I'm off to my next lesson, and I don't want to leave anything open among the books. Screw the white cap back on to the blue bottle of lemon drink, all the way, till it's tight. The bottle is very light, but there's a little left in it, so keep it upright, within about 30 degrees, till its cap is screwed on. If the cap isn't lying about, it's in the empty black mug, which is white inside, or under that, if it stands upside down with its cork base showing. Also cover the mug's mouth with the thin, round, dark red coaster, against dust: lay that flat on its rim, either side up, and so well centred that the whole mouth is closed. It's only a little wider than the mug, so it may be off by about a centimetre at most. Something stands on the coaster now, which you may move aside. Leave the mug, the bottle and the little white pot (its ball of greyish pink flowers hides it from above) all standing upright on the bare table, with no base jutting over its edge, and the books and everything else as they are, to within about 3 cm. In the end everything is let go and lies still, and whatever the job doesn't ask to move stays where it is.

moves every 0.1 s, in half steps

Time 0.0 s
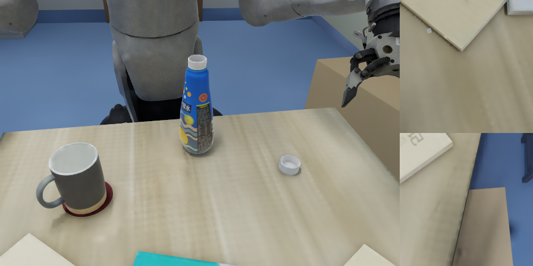C538 R397575324530562428407501462121e388562443 L566568341486560421401499516121e540560454

R520492523499486498500
R542484546498472497500
R555478569495460496500
R564474582494452495500
R565476586495450496500
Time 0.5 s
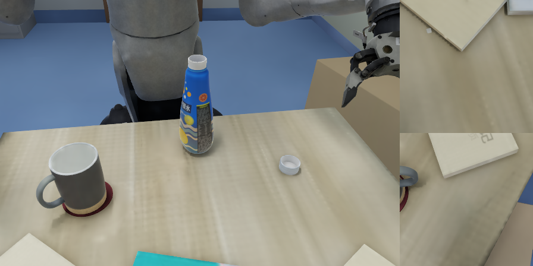C538 R412569339556557440425503434121e383559451 L566568341486560421401499516121e540560454

R568476586493450498500e427460540
R568476586493450498500e420452533
R570482592494446499500
R557484572496458498500
R544486555497468500500
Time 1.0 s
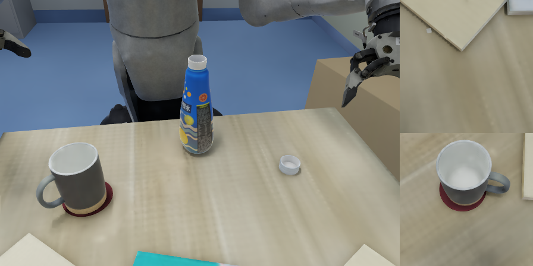C538 R429562359579551465459501409121e369551457 L566568341486560421401499516121e540560454

R523494527498482501500e466476498
R506500508e477484500
R498504504
hold
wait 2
R509506473501494504500 L486518521508504497490
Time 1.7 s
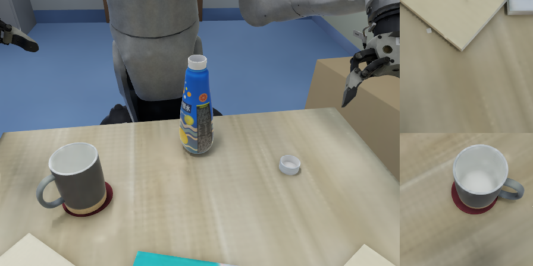C538 R431562361580552470465500406121e365548453 L566569342486561422401499516119e540559456

R519512445500486507500 L471534542514510495490
R527514417498480511500 L457552563521514494480
R533516402499476516500e473470342 L448562574525516493485e521488567
R537514404499474516500e490464344 L444566578527518492477e530482573
R532518410498474517500 L446566581527520489483
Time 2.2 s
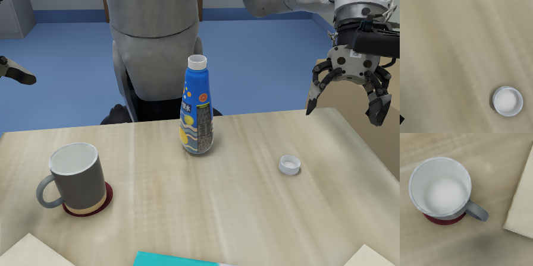C538 R439568341578561486484499401121e361543423 L555583359482576438404501529088e543557468

R534516446499470516500 L446566581528520491476
R540514480499468516500 L446566581528518491483
R522524526500466523500 L456552564521514491483e533476547
R512528562501462527500 L463540551516512495490e546474541
R512522566500468523500 L483522530509510496495
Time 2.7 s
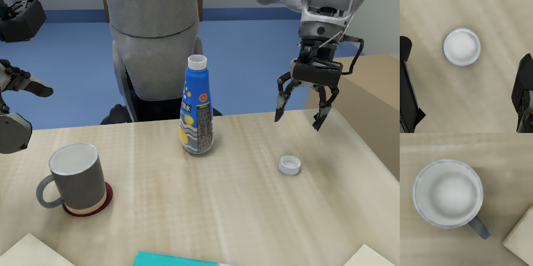C538 R448574346568573510514500401121e357525402 L544596375480588456409500541061e548553479

R508516554498474517500 L493506510
R509508531499486506500e496474488
R498502507 Le518492504
Le518492504
hold
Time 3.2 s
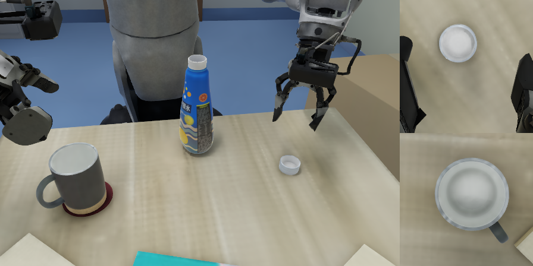C538 R449575351563576515523500403121e356521400 L544596375480588457409500542060e551552479

hold
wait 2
R504524502 L502516499511506494500
R507548502 L504534499520512487500
R513570508 L507546492528518481500e568496431
R518582507 L510554493534522479500e578490411
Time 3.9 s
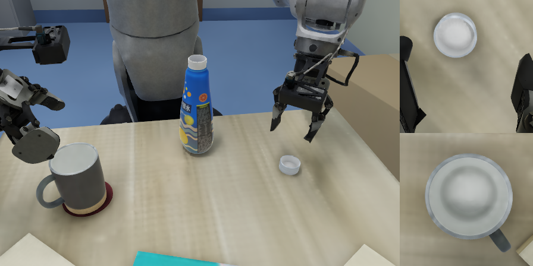C538 R450583351563576514522499403121e358524400 L544603376484594471413501548060e557552472

R516580508 L514560492537524477500
R517574510 L513562490536524475500
R516564508e520514490 L515554494527520479500e567460406
R517558510e516506485 L514546495516512485500e528478438
R508544504 L506534495508504494500
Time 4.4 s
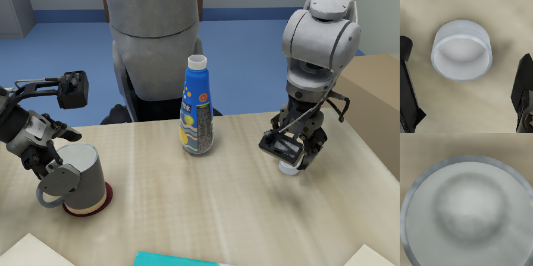C538 R453602352563576514523500403121e363530399 L546618375499600500423499563060e574545449

R508532501 L505528496
R507516502 L505514496e511490492
R505506504e501494492 L502504499e515488494
R504500502e501492492 L506500498
hold
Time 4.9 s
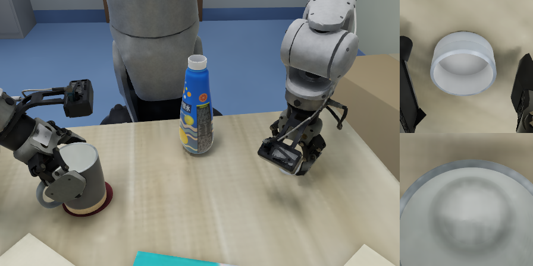C538 R454605352563576515523500403121e364530398 L546621375499600500423499564060e575544447

hold
L503500498
hold
hold
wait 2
R500500500500500500479 L500500500500500500492
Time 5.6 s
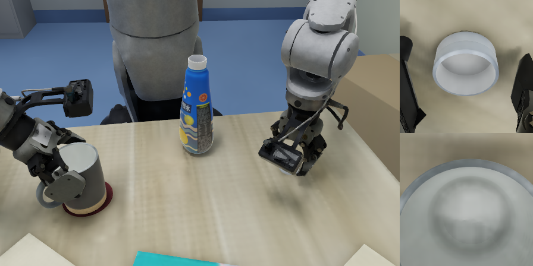C538 R454605352563576515523500403117e364530398 L547621375499600500423499563059e575544447

R500500500500500500479 L500502500500500500492
R500500500500500500460 L500502500500500500460e514488495
R500502503501498502460e498490491 L500502500500500500460e514488495
R500502503501498502460e498490491 L503500500499502498460
R500502503500500500460 L500500500500500500460
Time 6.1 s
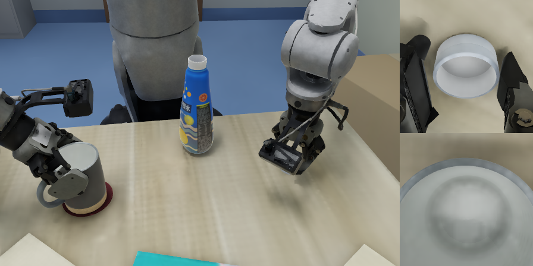C538 R454605352563576515523500403100e364528397 L547621375500600500423500564041e576543446

R500502503500500500460 L498500501498500501460
R500484503 L500476500
R500468503 L501454502
R489462526499504498460 L483434490498500511490
R479464551499508498460e446458531 L467424483497500522490e541456484
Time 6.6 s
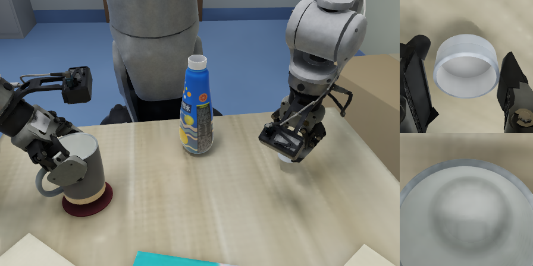C538 R453600357563576514521501402096e359525400 L543611375492600500423494563041e579540446

R464482585500510500460e434454555 L450422470493500538490e544452485
R456492601498512501460 L441426469494500545490
R455500612500512500490 L431430469492498549490
R456502614502512499460 L430430468493498550490e517478492
R470518576502510499463 L431432472496500551490e516478488
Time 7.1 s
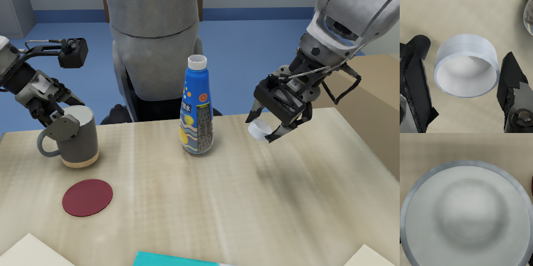C538 R443600382564576507511500401088e345515416 L525591368450586495433464565041e585534444

R482534539500504500463 L439434469493500548490
R500500500500500500463 L500500500500500500490
R500500500500500500490 L500500500500500500490
R504490492 L482484499500502513490
R506490491 L492490493499498506490
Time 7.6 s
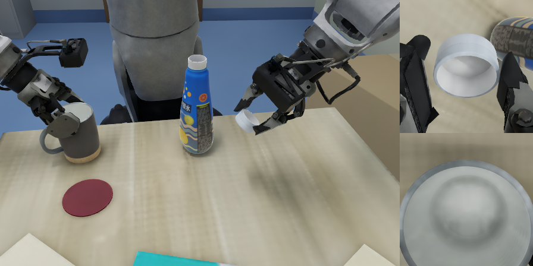C538 R443601384564576508512500401088e344514418 L520586366439579494438456566041e585533443

R504492492
R504492492
R504492492
R504494492499502498534
R504494492499502498534
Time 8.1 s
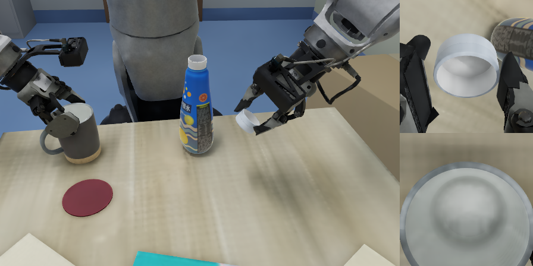C538 R443601384565576507511500401102e344514418 L520586365439579494438457565041e585533443

R502496493499500498527
R500498497499500498508
hold
hold
hold
R496480501 L482484493498500514490
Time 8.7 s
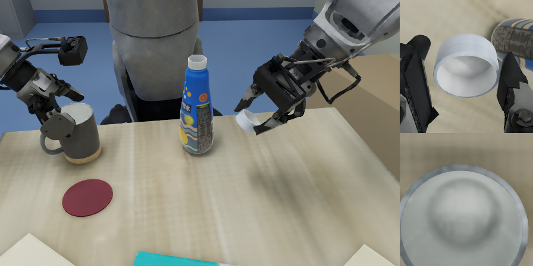C538 R443600383565575507511499401120e344514418 L519585365437577494439456566041e585533442

R493458500 L464466485498500527490
R502436489495498496500 L449452479496498538490
R510426480491496492500 L438440472494498545490e489510486
R531426461481490475487 L438438472495498546490e484514482
R549430448471486462487 L438440472497500545490
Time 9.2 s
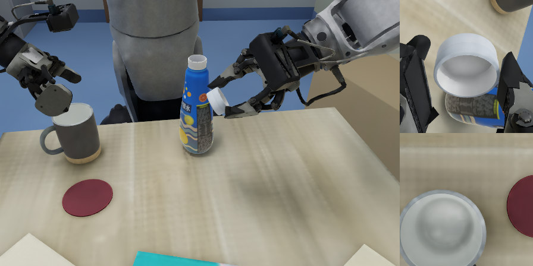C538 R447583378575566504516488402112e342510419 L504571359413549491459439568041e581537440

R552438443471486462482 L435440471498500547490
R559438442471486459488 L437436470496498548490
R561436441471486459483 L437436470495498546490
R561438441471486459489 L435436471495500546490
R562436440469486459484 L447448477496500538490
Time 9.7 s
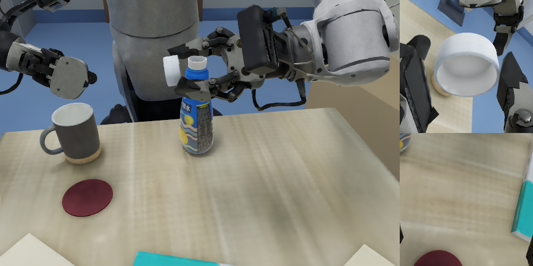C538 R462566364594535501517455412085e347516412 L488554353401509490486431571041e571545435

R562436443470484460488 L460464483497498530490
R562434443471484459483e553560454 L480482490499498516490
R564434442470486457488e564562452 L495496496e482512499
R553450454478488464488 Le486510501
R543462465483490475493
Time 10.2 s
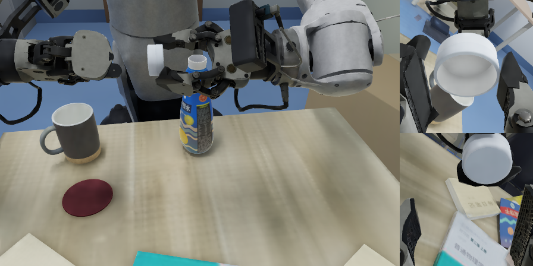C538 R475551351600502509508431428062e359528402 L484550351401499489493430571041e565548433

R524476479490496487500
R510490493
hold
hold
R503496500
R503496500
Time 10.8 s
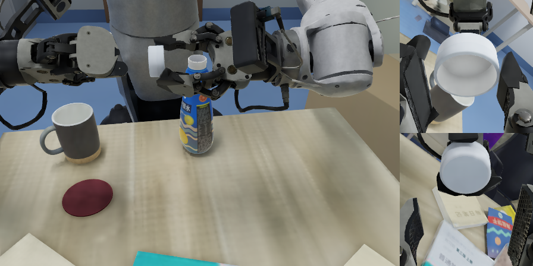C538 R477550349600499510506429430060e362529400 L484551351401499489493430571041e565548434

hold
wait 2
R512502503
R524504505
R535506506502498499500
R540508510503496500500
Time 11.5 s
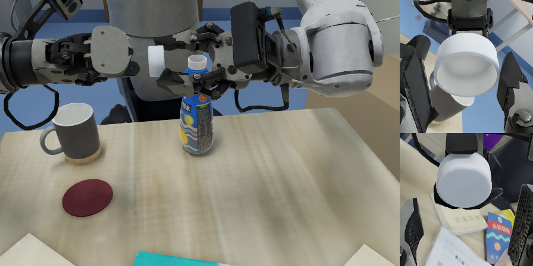C538 R482550350599499510506429430060e365531398 L484551351401499489493430571041e565548434

R537508509
R533504507
R524504505
R518502504
R508502501500500500477
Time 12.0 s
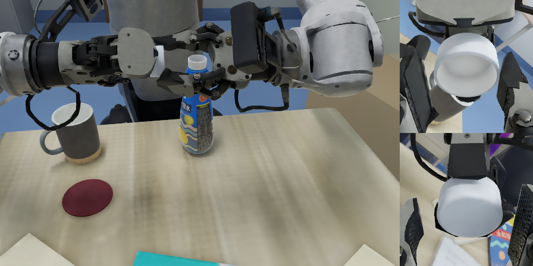C538 R489550351599499511507429430056e368533396 L484551351401499489493430571041e565548434

R503502500500500500477
R500502500500500500486
R500502500500500500494
R500502500501500502494
R500502500501500502494
R498502501500500500504
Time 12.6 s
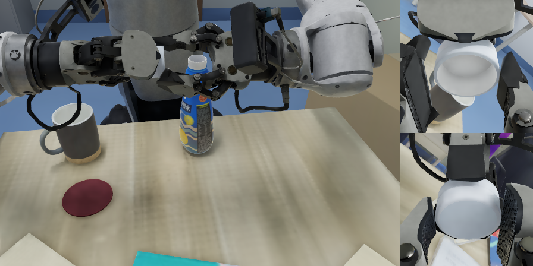C538 R489550351599499511507429430043e369533396 L484551351401500489492430571041e565548434

hold
hold
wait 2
L500500500500500500522
L500498500500500500522
L500498500500500500518
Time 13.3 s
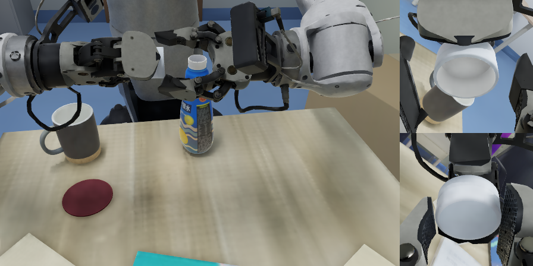C538 R489551351599499511507429430043e369533396 L484551351401499489493430571059e565548434

hold
hold
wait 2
L524500502
L549500505
L569514518493496488506
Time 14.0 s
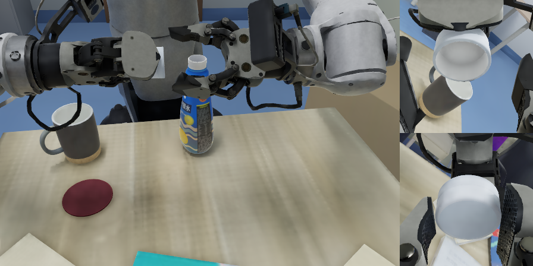C538 R489551351599499511507429430043e368533396 L491550352401500489492431572062e569546436

L574522532485492476506
R505502514495498514500 L571526544476488465511
R509504526491494527500 L566530553473486458509e531486594
R510502540486490538500 L563532560472488456513e520486603
R512504546482488546500 L565532559472486456509
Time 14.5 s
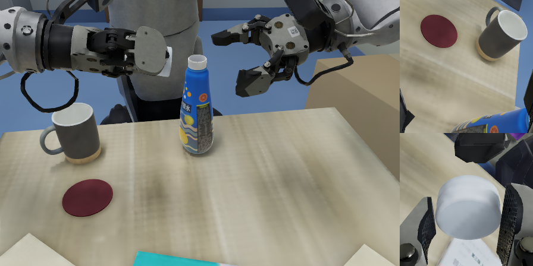C538 R491553357596523515527429435043e367529394 L508558363408530474463457582079e576542457

R514500552481486547500 L562538566472486456513
R516500551482488546500 L558540569473486458510
R517498552482488546500 L546548571473484458514
R520498555482486546500 L538552569473484458509
R521496554482484546500e552450440 L522556571478488487511e443468614
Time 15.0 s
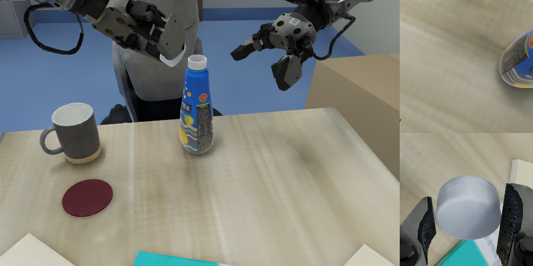C538 R492556368577562516560440448043e370523387 L521569378428552454444497583098e565542485

R523498553482484546500e563416427 L510558570481494515508e490434593
R517500550481484547500 L502584586484500522511e498436574
R516502551479484549500 L492600599483502528508e488452557
R519502551479484549500 L477614613483502533511e496464538
R520502550479484549500e631354464 L469624624481504537507e511476514
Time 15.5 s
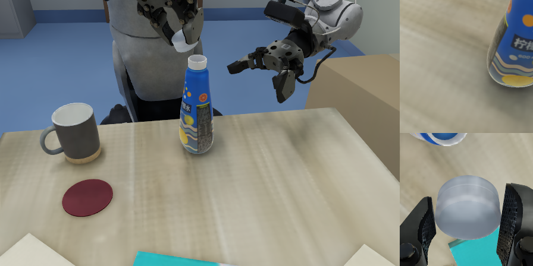C538 R496557383537592513588470463043e394497371 L521584392424530442440502580115e562533499

R519502545479484549500e643348487 L450610603485506529506e509496496
R512504539476484551500 L437590576490506523500
R513504533481486542500 L445546524501504512500
R513504528486490531500 L459506479
R508504511490494517500 L477498483e503508490
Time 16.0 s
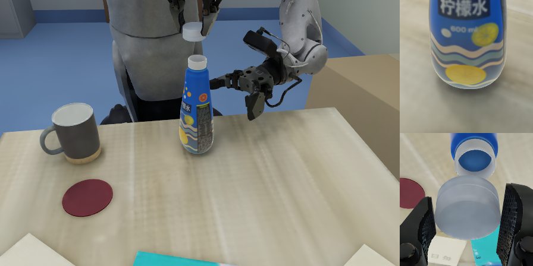C538 R499558392502600502597499475043e423472373 L510597400420516442442500581119e561535497

R504502502495496506500 L489498496e508500494
L497502502
hold
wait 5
L486500491495500506500
L471500479488500514500
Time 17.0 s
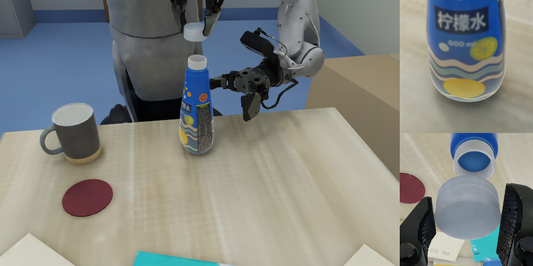C538 R499558392500600501597500476043e426471374 L507597399419511442442500582119e561537495

L461500472486500518500
L457500467487500520500
L456500465492500513500
L455502464
L464500472
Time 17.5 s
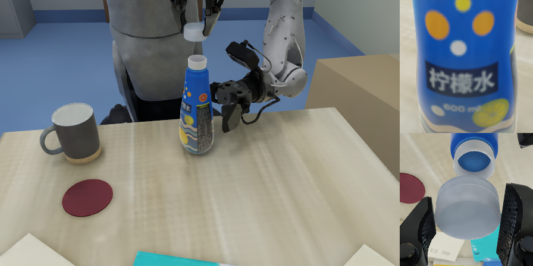C538 R499558392500600501597500476043e426471374 L497597391418499442442500582119e556546487

L473498481
L487500492
L496500498
hold
hold
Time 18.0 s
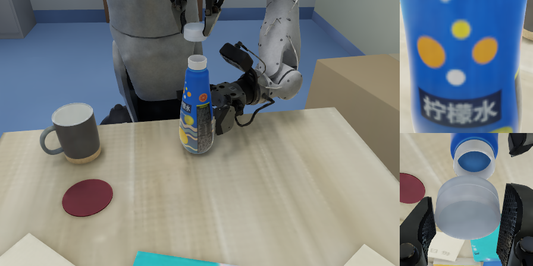C538 R499558392500600501597500476043e426471374 L494597389418499442442500582119e554547486

L500500500500500500460
L500500500500500500460
L500500500500500500460
L500500500500500500462
L500500500500500500474
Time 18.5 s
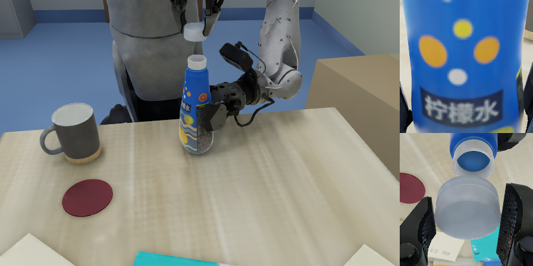C538 R499558392500600501597500476043e426471374 L494597389418499442442500582074e554547486

L500500500500500500476
L500500500500500500476
L500500500500500500476
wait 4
R502514499
R503530498
R503538500
R504538502
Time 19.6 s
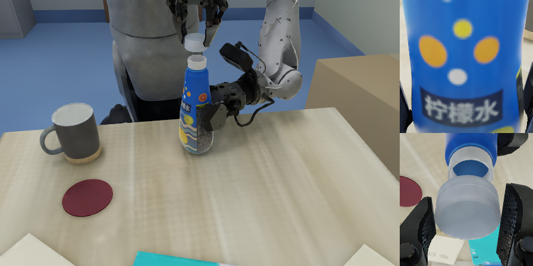C538 R499564391500600500597500476043e427475373 L494597389418499442442500582074e554547486

R502536503
R501534504
R500532503e507508500
R501530502e507504502
R500522500
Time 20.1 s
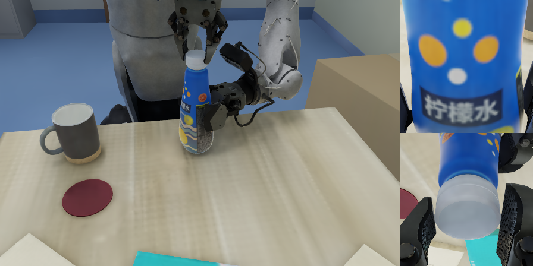C538 R500571392500600501597500476043e429478373 L494597389418499442442500582074e554547486

R500516500
R497514500500546500500
R496512498500590500500
R492510496500598503500
R493506498500596503500
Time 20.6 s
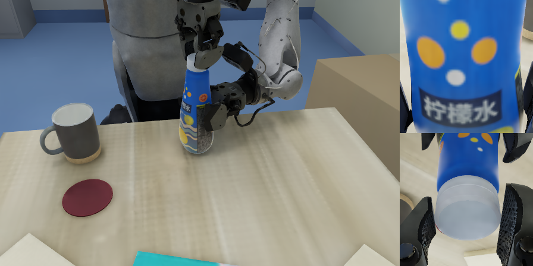C538 R500573391501600501571500430043e430476374 L494597389418499442442500582074e554547486

R493504498500598503500e490528490
R494504499501598502500e486538488
R496504501502600499500
R494504502502600499500
R494504502503600500500
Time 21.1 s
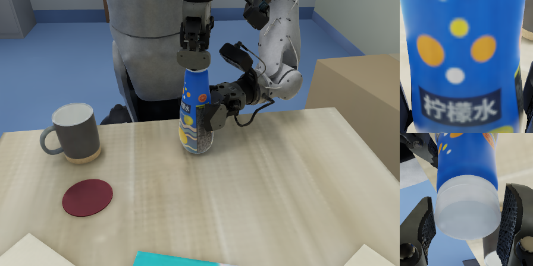C538 R500573390501600499475499403043e428483372 L494596389418498442442500582074e554547486

R494504502503600500500
R497504502503556500514
R497504502503512500513
R497502500500502500508
hold
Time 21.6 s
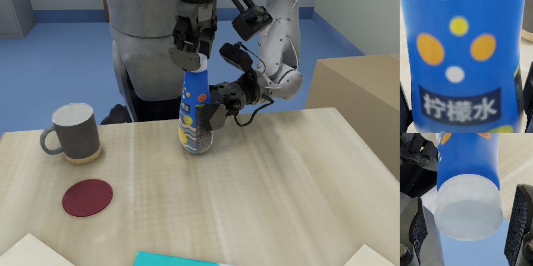C538 R499573391500600500444500417055e426487371 L494596389418498442442500582074e554547486

hold
hold
R502500499500456500500
R502500499500412500500
R499498496496400501500
R499498496496402501500
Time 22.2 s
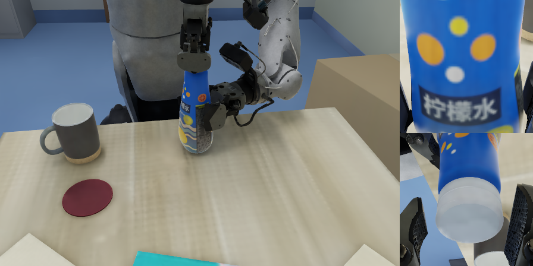C538 R500573391501600500502500400055e428482372 L494596389418498442442500582074e554547486

R500498500498400501500e505492504
R500500500498400501500e503500500
R502500503500402500500
R502500503500402500500
R501500502500400500500
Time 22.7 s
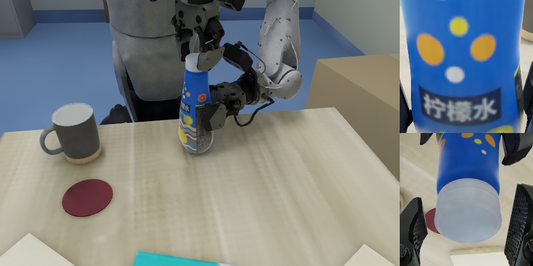C538 R500573391501600501578500437055e428481372 L494596389418498442442500582074e554547486

R500500503500402500500
R501500504500446500500e492528493
R502500506502490499500e495518496
R502498503
hold
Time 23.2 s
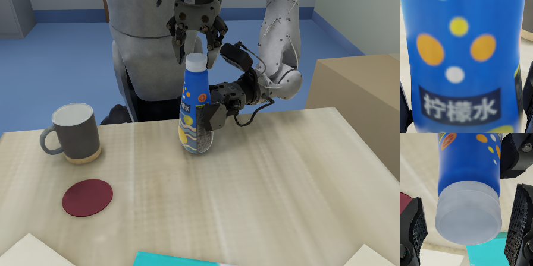C538 R500573392501600501597500475055e427484371 L494596389418498442442500582074e554547486

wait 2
R499498498
R498498497
R498498497500500500482
R499498498500500500482e502488503
R499498498500500500489e504488502
R497500500498500501494
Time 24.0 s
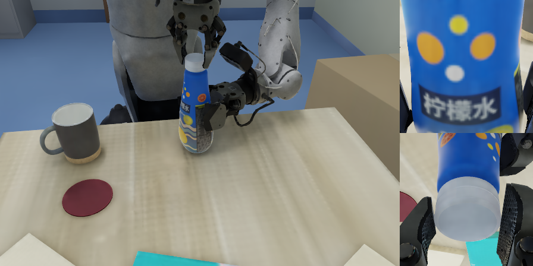C538 R499573391501600501597499475043e427483371 L494596389418498442442500582074e554547486

R498500501498500501494
R501500502500500500494
R501500502500544500504
R500500503501588502500
R498500497500600503490
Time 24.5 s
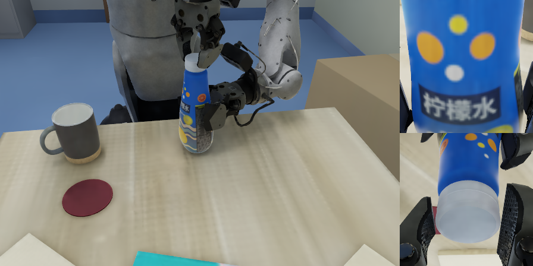C538 R500572392501600501577500437043e428480372 L494596389418498442442500582074e554547486

R495502494498600501504e498512497
R495504496498602501500e492524493
R497504500501604502500
R497504502503602500500
R497504502503600500500
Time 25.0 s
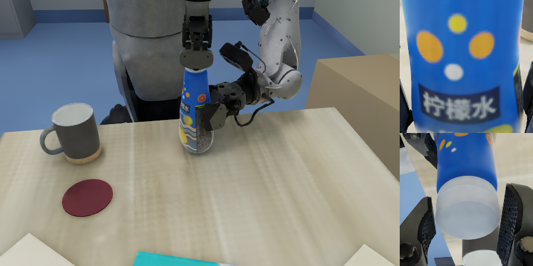C538 R500572390501600499491499400043e427484371 L494596389418498442442500582074e554547486

R497504502503602500500
R497504502503602500500
R496504505503556500517
R498504504503512500517
R498502501500502500511
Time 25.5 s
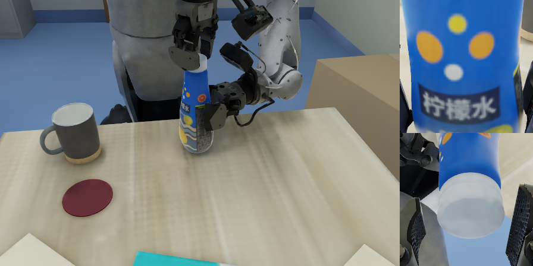C538 R499573391501600500442500419057e426490370 L494596389418498442442500582073e554547486

hold
hold
hold
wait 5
R500478500 L500500500500500500504
R500454500
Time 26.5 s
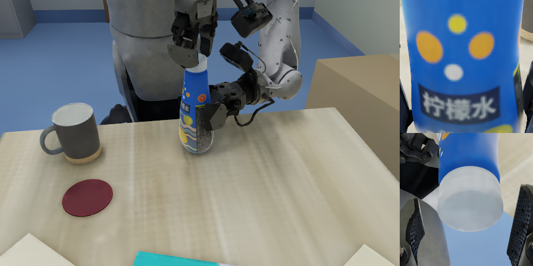C538 R499570391500600500441500419059e424488370 L494596389418498442442500582074e554547486

R490432487496500495500 L500500500502500499519
R477424477493500490500 L500500500502500499519
R465448467486502485509e430454498 L498494501498500501539
R458478461483504480509e418474497 L497492500497500502529
R436512448486504485512 L518492514498500501518
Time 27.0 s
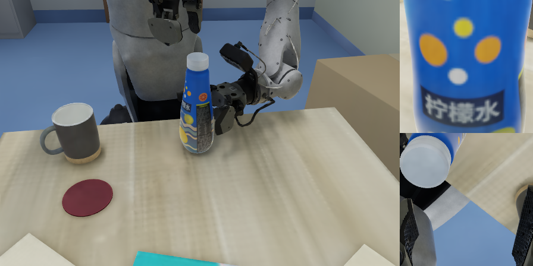C538 R492559383513599490440500420069e409481370 L494597390419499442442500581117e555546487

R420536440490502487508 L539490528500500500505
R399566426492504489511 L559490538
R386584419494504489507 L565488543
R389590423496506491510 L565490543
R400588431494506489507 L561490541
